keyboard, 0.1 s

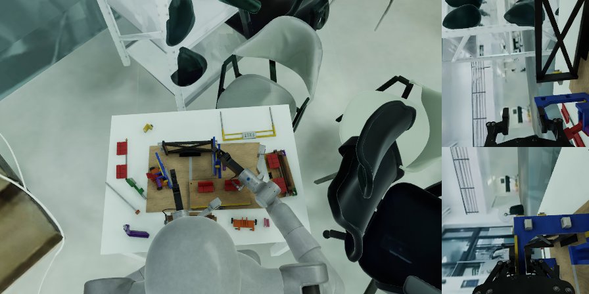R -26 1159 488, -74 0 68, 0 100 0, 13. L -177 1126 377, -23 -2 97, -6 100 1, 40. Camera 1278, 0 92 40, 100 1 0

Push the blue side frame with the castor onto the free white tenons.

R> x13 L> a5 f3 w1 i1 q1
